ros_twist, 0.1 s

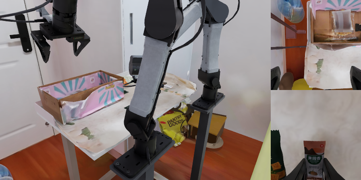R 184 -7 21, 23 -4 -97, -9 -100 2, 24. L 274 306 271, 43 0 -90, 0 -100 0, 98. Camera -276 573 401, 62 -68 -40, -74 -67 -1

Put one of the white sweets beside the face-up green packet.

right_twist: {linear: {x: 0.001, y: -0.002, z: -0.038}, angular: {x: 0.00, y: 0.00, z: 0.00}}
right_gripper: {position: 0.019}
left_twist: {linear: {x: 0.000, y: 0.000, z: 0.000}, angular: {x: 0.00, y: 0.00, z: 0.00}}
left_gripper: {position: 0.098}
